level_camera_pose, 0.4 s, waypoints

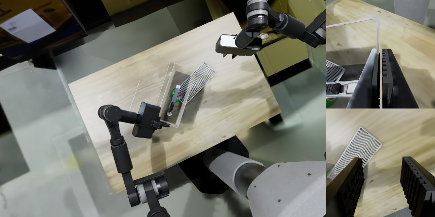R 273 934 301, 0 100 0, 100 0 -10, 32. L 18 1035 16, 82 55 -15, -31 20 -93, 2. Camera 1169, 0 100 8, 100 0 0
R568734325500600500600500490032 L504759254582555485469520407002

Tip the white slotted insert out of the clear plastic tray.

R569734326500600500599500490032 L484766239585550517506523403000
